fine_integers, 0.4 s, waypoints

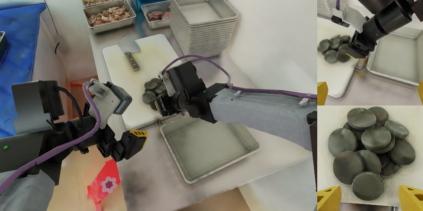R 417 60 78, 59 31 -74, 49 -87 3, 57. L 254 158 218, 57 -67 -48, -75 -66 3, 93. Camera 27 81 593, 58 3 -81, 3 -100 -1
41673,5964,7831,-27006,-7295,-10473,5738,25364,15794,21791,21763,-9632,12722,9300

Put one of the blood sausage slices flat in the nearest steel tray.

41924,6220,4505,-27308,-7623,-10191,5724,25354,15773,21808,21762,-9631,12722,9300
